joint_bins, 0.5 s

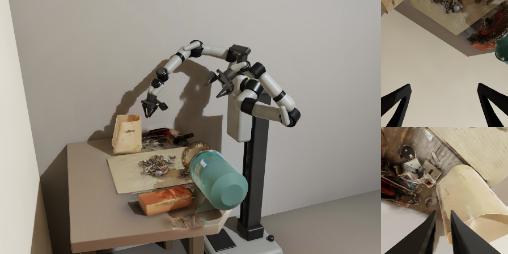R joints -105 20 -109 -71 18 -2 -53, 517 -110 205, 21 -10 -97, 78 62 11, 19. L joints 43 70 126 -141 29 -37 -88, 279 255 419, 79 -1 -61, -32 84 -44, 89. Camera 918 1698 806, -32 -88 -34, -94 34 0

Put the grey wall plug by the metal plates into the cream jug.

140 111 109 119 104 138 151 59 128 128 128 128 128 128 128 253
